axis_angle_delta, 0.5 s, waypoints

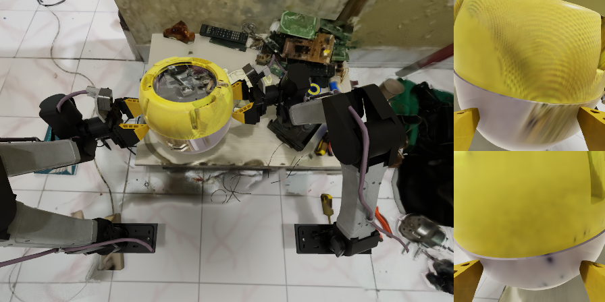R 377 -17 121, -26 97 1, 86 23 -44, 94. L 325 221 148, 27 -96 -2, -85 -25 46, 94. Camera 91 -4 644, 27 0 -96, 0 -100 0

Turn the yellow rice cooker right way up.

right position: 2.4 2.6 -0.6; rotation: -0.25 0.96 0.06 29.4; gripper: 9.4
left position: 4.6 -1.0 -1.0; rotation: -0.23 0.97 0.02 28.7
